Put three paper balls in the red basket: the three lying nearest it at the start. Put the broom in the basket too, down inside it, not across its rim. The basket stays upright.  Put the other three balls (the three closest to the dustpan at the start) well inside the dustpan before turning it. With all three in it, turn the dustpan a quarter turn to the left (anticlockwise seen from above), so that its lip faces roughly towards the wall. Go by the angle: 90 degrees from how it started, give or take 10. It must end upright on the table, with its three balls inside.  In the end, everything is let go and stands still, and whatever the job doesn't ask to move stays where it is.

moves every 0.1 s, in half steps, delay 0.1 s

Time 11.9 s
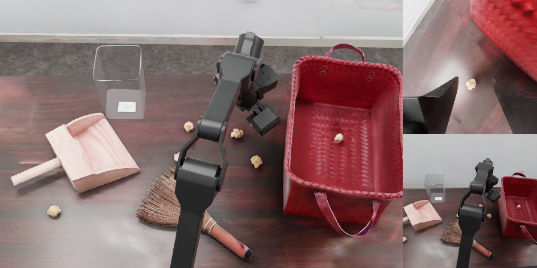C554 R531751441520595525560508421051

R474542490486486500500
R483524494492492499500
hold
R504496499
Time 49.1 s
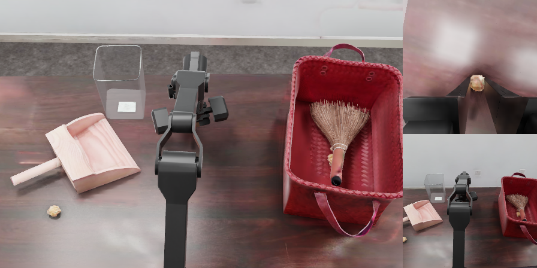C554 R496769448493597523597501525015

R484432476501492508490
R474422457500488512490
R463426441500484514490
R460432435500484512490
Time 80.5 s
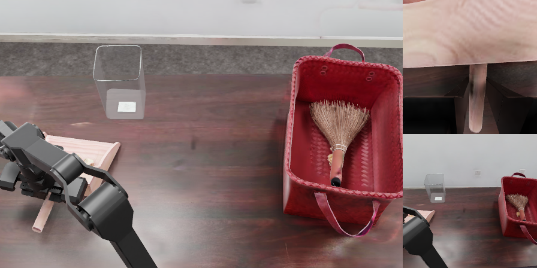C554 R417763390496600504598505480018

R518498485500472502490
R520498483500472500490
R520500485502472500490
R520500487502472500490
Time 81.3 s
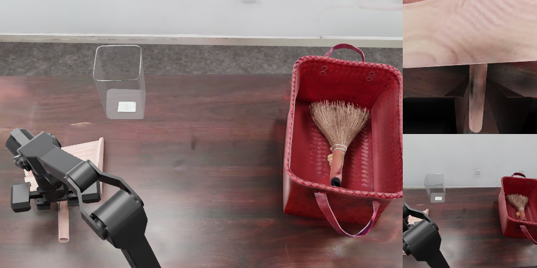C554 R426763384495600502598505521018

R523498493500472500490
R523498495502472500490
R521500495502472500490
R520500495500476500490
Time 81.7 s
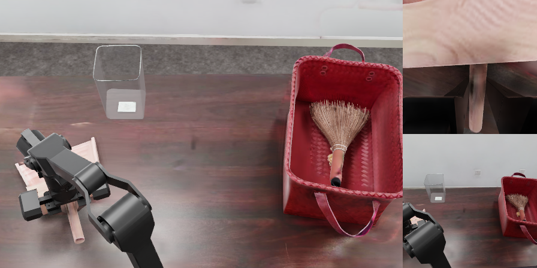C554 R430763383494600501593505537018

R516498498500482500490
R506498497500492502535
R500498500502498502535
R498498500502500502531
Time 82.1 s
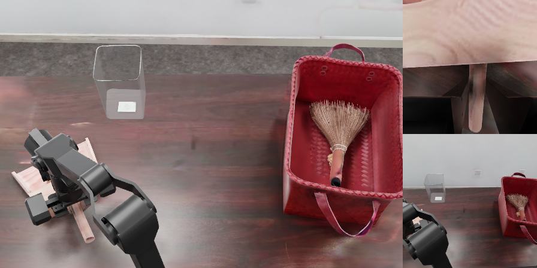C554 R432763382494600500588505547032

R500500500500500500509
hold
hold
hold
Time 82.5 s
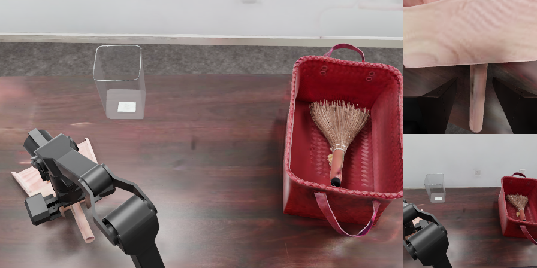C554 R432763382494600500588506547052

hold
R502480500502500500500
R500456500504500501500
R503428495515502506535
R505412491525502508535
R510406484532502510521
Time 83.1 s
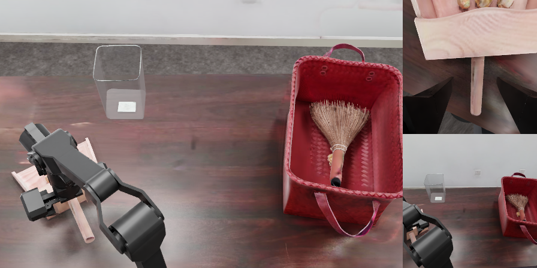C554 R432753382491599507588505547075

R515408478530502510500
R515428478523500509500
R512446482517500506500
R507476491508500503500
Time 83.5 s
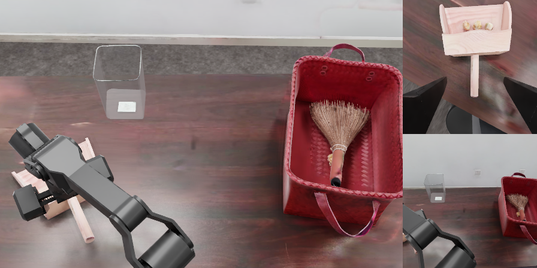C554 R434736378485595526588502547086

R504492497
hold
hold
hold
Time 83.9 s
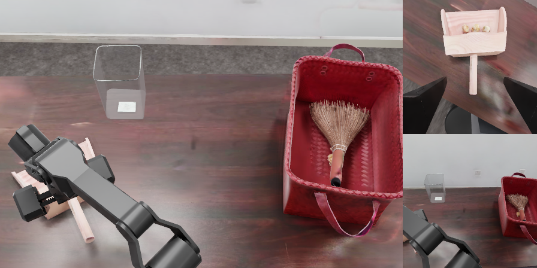C554 R435734378484595528588501547086

hold
hold
hold
hold
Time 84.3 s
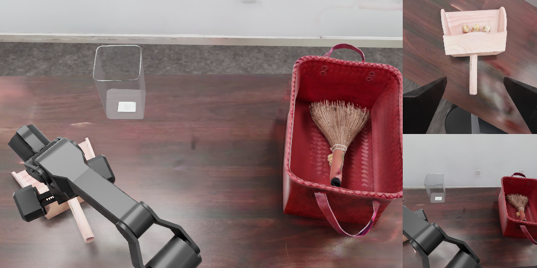C554 R435734377484595528588501547086

hold
hold
hold
hold
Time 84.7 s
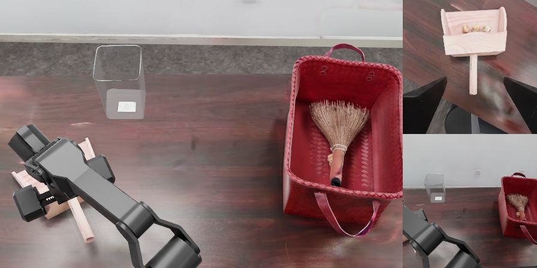C554 R435734377484595528588501547086

hold
hold
hold
hold
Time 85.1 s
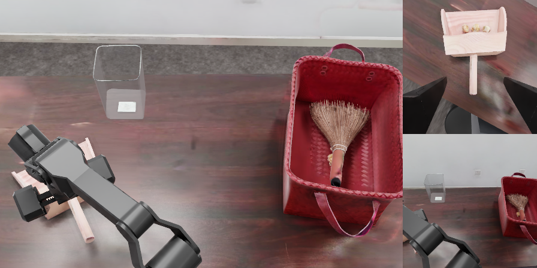C554 R435734377484595528588501547086

done
